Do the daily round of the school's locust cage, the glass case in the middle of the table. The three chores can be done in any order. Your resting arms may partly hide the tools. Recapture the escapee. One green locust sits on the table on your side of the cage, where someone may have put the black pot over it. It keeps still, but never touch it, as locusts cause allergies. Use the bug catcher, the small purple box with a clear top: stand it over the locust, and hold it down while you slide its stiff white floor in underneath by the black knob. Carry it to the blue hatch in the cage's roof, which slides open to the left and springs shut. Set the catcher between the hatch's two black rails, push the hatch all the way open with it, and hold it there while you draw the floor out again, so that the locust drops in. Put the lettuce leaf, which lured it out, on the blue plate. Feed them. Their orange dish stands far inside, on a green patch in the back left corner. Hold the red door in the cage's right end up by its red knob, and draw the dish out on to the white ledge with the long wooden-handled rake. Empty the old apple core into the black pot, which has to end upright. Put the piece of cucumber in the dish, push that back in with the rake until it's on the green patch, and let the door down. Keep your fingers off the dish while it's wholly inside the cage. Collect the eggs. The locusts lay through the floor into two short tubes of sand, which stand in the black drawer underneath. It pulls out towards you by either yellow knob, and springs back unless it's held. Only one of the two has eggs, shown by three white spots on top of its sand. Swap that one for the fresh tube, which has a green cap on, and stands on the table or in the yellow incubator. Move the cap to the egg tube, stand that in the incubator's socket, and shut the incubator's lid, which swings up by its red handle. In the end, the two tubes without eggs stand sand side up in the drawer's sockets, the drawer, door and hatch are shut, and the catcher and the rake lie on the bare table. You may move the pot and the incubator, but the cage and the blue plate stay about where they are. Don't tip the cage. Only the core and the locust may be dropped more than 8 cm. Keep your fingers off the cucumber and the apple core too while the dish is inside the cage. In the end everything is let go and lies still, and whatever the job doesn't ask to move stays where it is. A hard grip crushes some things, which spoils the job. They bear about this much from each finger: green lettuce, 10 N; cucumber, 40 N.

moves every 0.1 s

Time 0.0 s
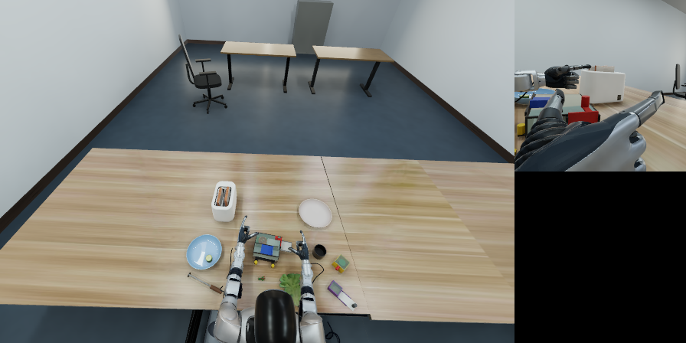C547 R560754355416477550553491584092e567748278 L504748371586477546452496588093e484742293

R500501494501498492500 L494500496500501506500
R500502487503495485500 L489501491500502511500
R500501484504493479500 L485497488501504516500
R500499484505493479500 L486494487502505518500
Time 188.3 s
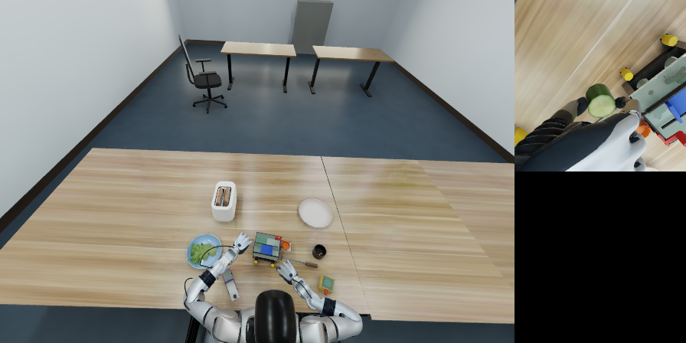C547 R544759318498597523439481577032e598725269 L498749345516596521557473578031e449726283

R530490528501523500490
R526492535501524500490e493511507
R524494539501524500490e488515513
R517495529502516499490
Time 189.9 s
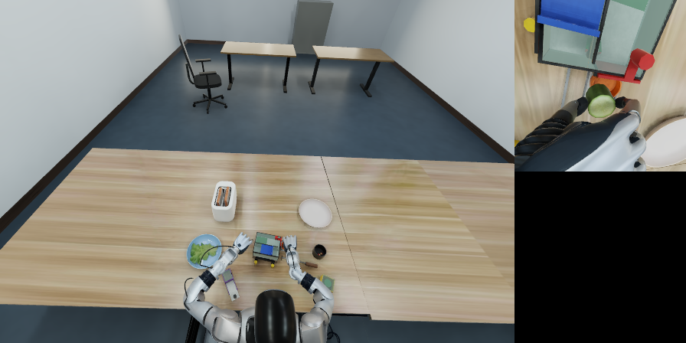C547 R552761352511598519493482598032e580734288 L498749345516596521557473578031e449726283

R503502510502502499490
R503501509502502499490
R501502509
R500501508502502499490
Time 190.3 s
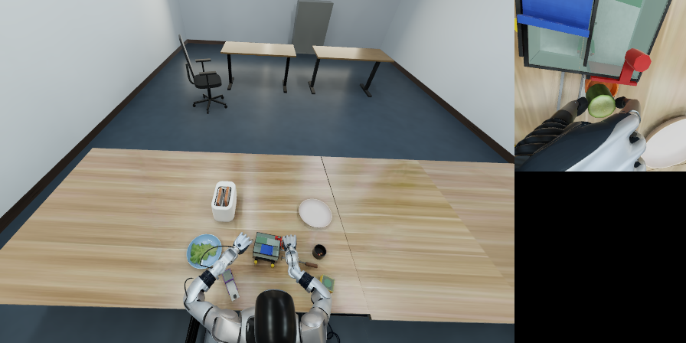C547 R552763354512597519495482598032e578735289 L498749345516596521557473578031e449726283

R502499506
R502496505
R503494504
R503494504
R502494504
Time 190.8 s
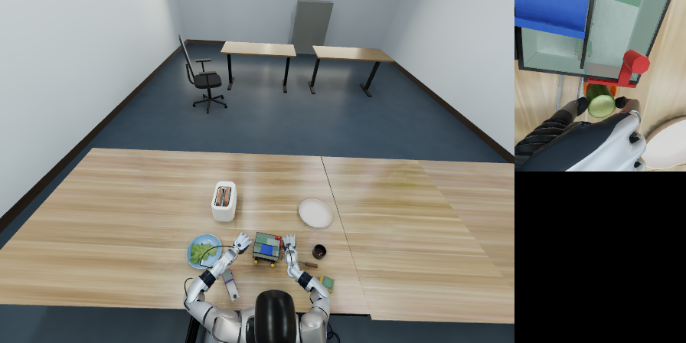C547 R552764355512597519495482598032e577735289 L498749345516596521557473578031e449726283

R502495504
R502496503
R501498501
hold
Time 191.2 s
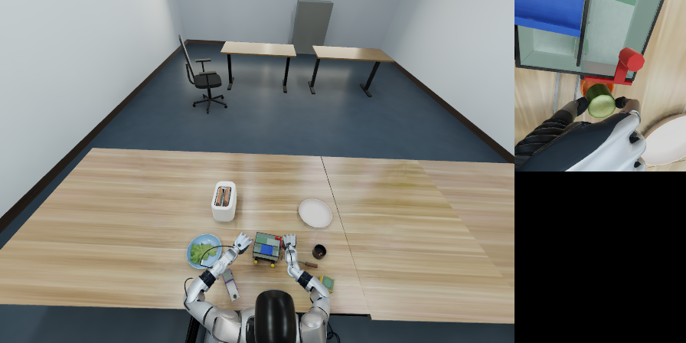C547 R552763356513597520495480598032e577735290 L498749345516596521557473578031e449726283

hold
hold
hold
R499504500500506501490
R498508500500512501490
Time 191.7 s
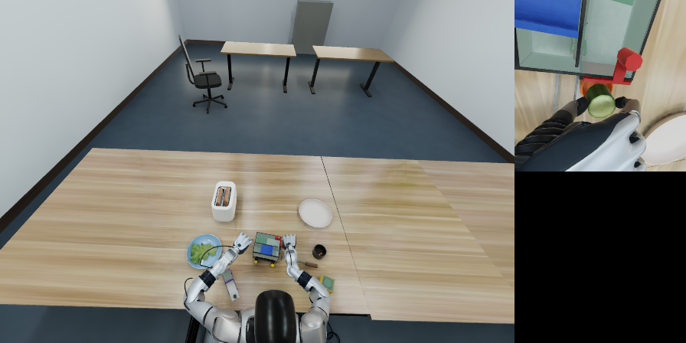C547 R552763356513597521497480598032e577735290 L498749345516596521557473578031e449726283

R500512500499510500490
R502513499499505499490
R503511499
R499511499
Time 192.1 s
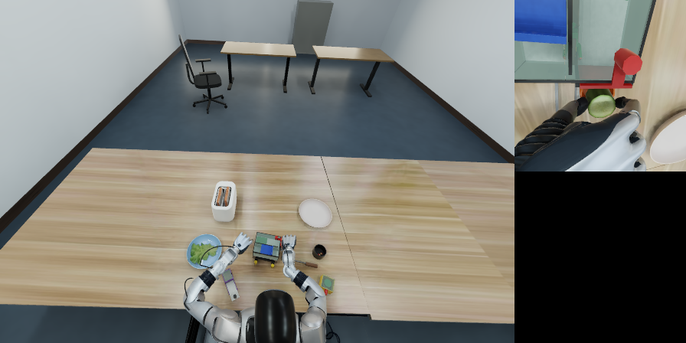C547 R552766356515597520506479598032e573737290 L498749345516596521557473578031e449726283

R499509499
R498508498
R498506498499500500515
R498505498499500500515
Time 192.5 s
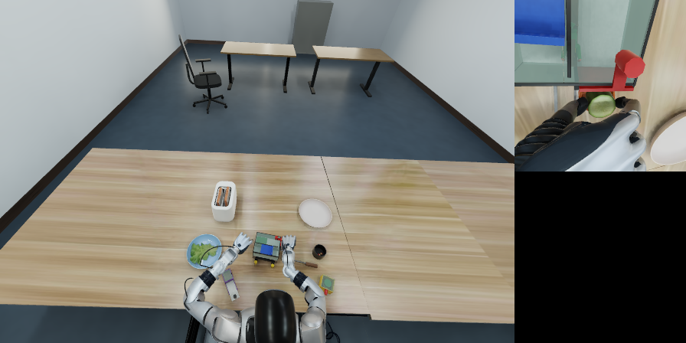C547 R552767356515597520506479598035e572737290 L498749345516596521557473578031e449726283

R498504498499500500507
R499504498
R499503498
R499503498
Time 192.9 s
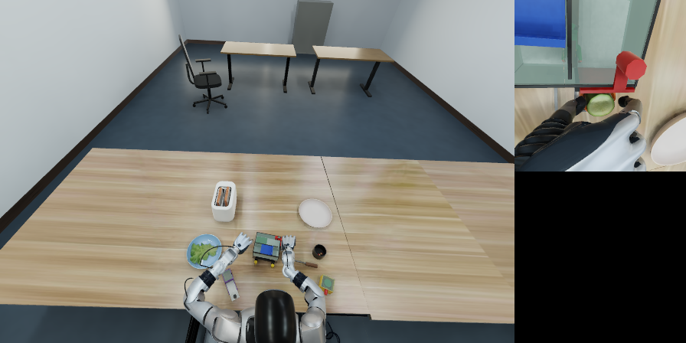C547 R552768356515597520506479598039e572737290 L498749345516596521557473578031e449726283

R500498498
R500493498
R506482496 L514501506500502500500
R513472496500500501500 L528501512500503500500
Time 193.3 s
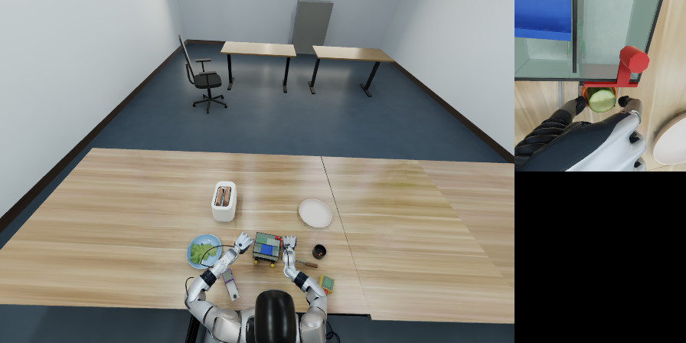C547 R553766355515597517506481598039e574737290 L500749346518596521558473577031e449726284

R511476498 L523502510
R515487492501500506500 L519505509499502502500
R524495485499501510500 L522504511499503502500
R530496482499502512500 L528502514500503502500
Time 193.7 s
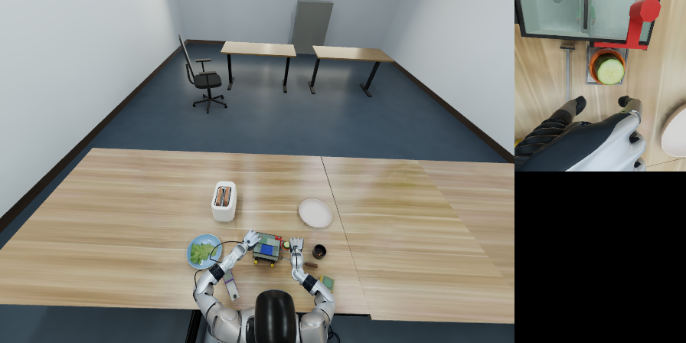C547 R560763351511598516509483598039e582735286 L510749349519596520561472575031e456728291

R529495483500502513500 L528504513500504502500
R529497482500502514500 L528504513500504502500
R532498482499502514500 L530503514500504501500
R531500483500502514500 L531503514500504501500
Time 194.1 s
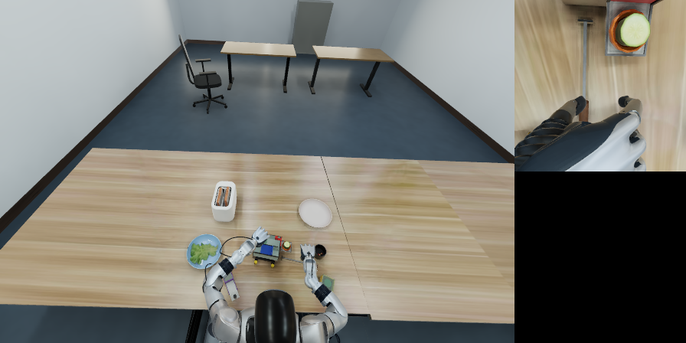C547 R573765342496599512515489598039e591734274 L522750354520596518565473571031e466728298

R529502485500502513500 L529504513500504501500
R525503487501502512500 L526503512500503502500
R520500492501502509500 L519503509500503502500
R514504497501501505492 L515502508
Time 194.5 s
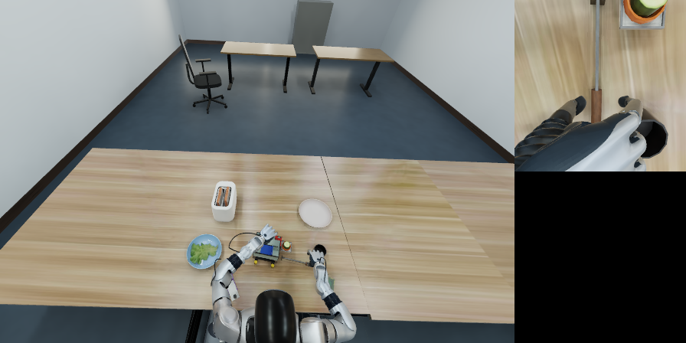C547 R581768336483598510518493598038e595732266 L530751358520597517567474570031e474727303

R509507500502501503492 L514501506501502501500
R507511500 L514499505
R506510499 L510498505502502501500
R505508499 L510499504501503501500
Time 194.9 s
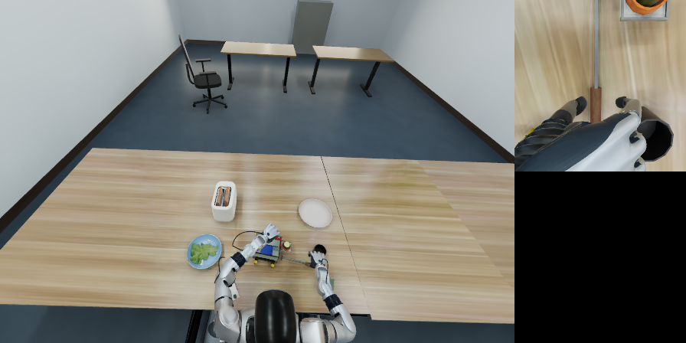C547 R583771336482598512519492598034e595733264 L534751359520597517568474569031e478726304

R504508499 L509499503
R504508499499501501500 L510499503
R504508498 L509498503
R504507498 L509497503
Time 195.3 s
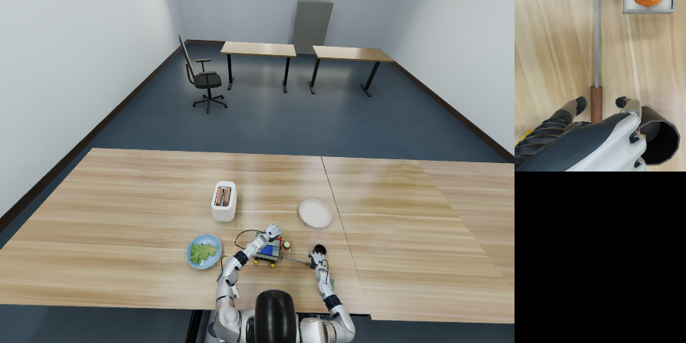C547 R583774336482598512520492598034e595734264 L536752361520597517568474568031e480725305

R503504499 L506497502
R502502499 L505498500
L504497500
L504497499
L504497499
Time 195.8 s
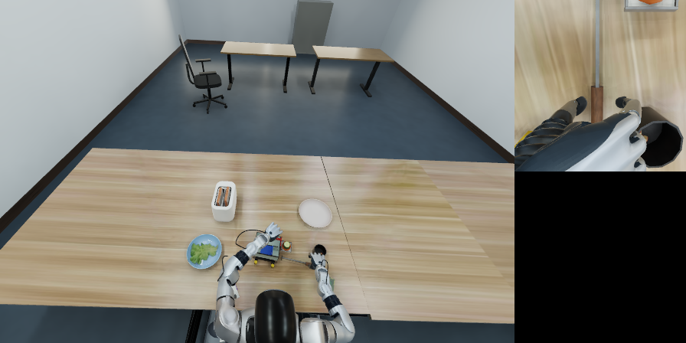C547 R584775336481598511520492598034e594734264 L537752361520597516568475568031e481725305

L504497500
L503498500
L502498500
hold
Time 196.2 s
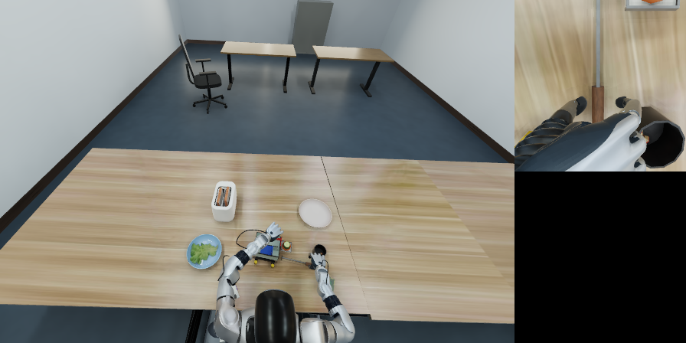C547 R584775336481598511520493598034e594734264 L538751361519597517569474567031e482725305

hold
hold
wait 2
R501509499500501501500 L500512500
R502518498 L500525500
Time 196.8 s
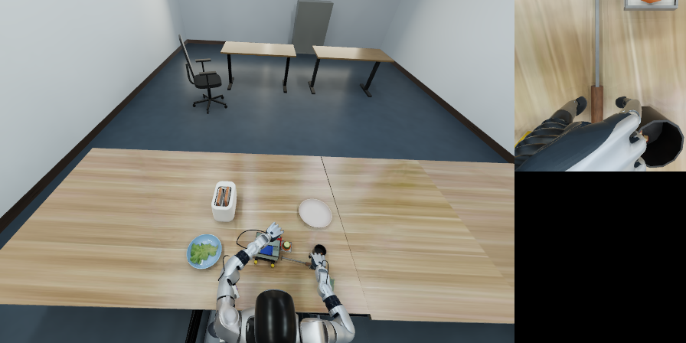C547 R584776336481597512520492598034e594734264 L538752361520596518569473567031e482725305

R502524498 L499523500
R500525498 L497517500
R499518499 L497508500
R500511499 L498507499
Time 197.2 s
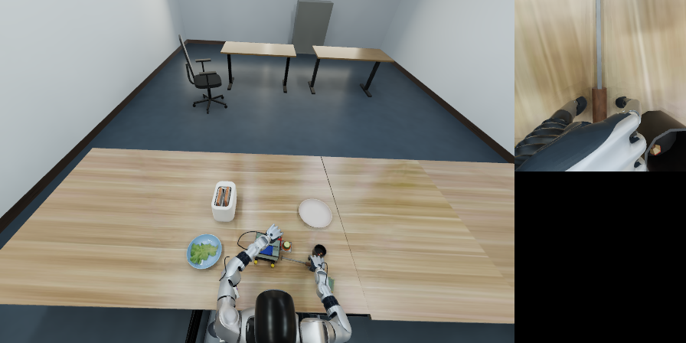C547 R584782335480597512522492597034e592737264 L538756361520596518569473567031e483726305

R499506500 L499506499500501500468
R498504500 L498505499500500500468
R498503500500500499468 L499503500500500499489
R498502500500500499468 L499503500500500500489
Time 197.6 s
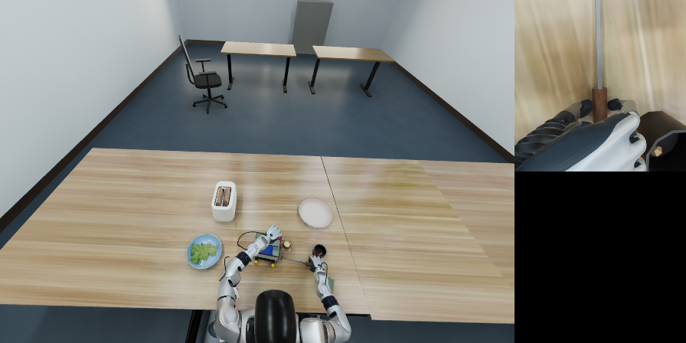C547 R585783335480597512522492597017e592737265 L538757361520596518570473566015e483726305

R498502500500500499487 L499503500499499500489
R498502499499500499487 L499503500
R498502499499500500487 L499503500
R499502499 L499493500
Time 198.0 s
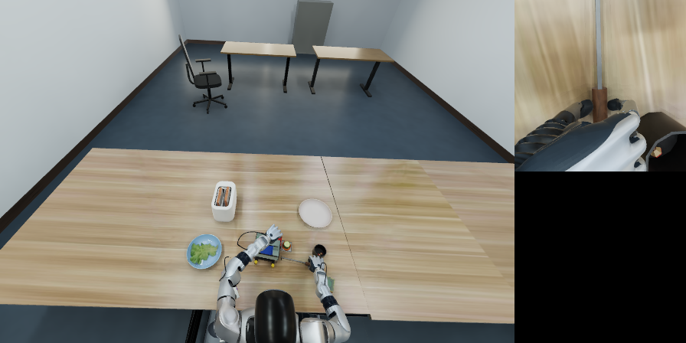C547 R584783336481597513522492597017e592737265 L538757361520596518570473566015e483726305

R499502499 L499483500
R499497499 L500475499
R500493499 L499472499
R502479497500499499490 L499476500
